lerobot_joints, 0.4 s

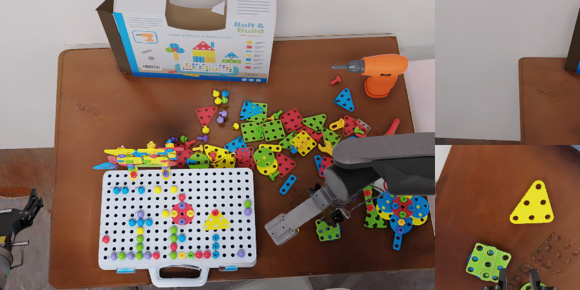R joints 72 65 -107 -123 5 49 53, 261 -213 40, -1 0 -100, 99 15 0, 24. L joints 8 19 -21 -118 3 55 -41, 466 329 168, 79 -18 -59, -24 -97 -2, 70. Camera 120 67 1089, 31 -12 -94, -36 -93 0
{"right_j1.pos": 72.1, "right_j2.pos": 64.9, "right_j3.pos": -106.8, "right_j4.pos": -123.3, "right_j5.pos": 5.0, "right_j6.pos": 49.1, "right_j7.pos": 53.0, "right_grip.pos": 34, "left_j1.pos": 8.1, "left_j2.pos": 18.7, "left_j3.pos": -20.6, "left_j4.pos": -117.5, "left_j5.pos": 2.8, "left_j6.pos": 54.7, "left_j7.pos": -40.7, "left_grip.pos": 100}

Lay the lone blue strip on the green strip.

{"right_j1.pos": 74.7, "right_j2.pos": 60.9, "right_j3.pos": -107.7, "right_j4.pos": -118.7, "right_j5.pos": 2.5, "right_j6.pos": 43.6, "right_j7.pos": 56.8, "right_grip.pos": 34, "left_j1.pos": 8.1, "left_j2.pos": 18.7, "left_j3.pos": -20.6, "left_j4.pos": -117.5, "left_j5.pos": 2.8, "left_j6.pos": 54.7, "left_j7.pos": -40.7, "left_grip.pos": 100}
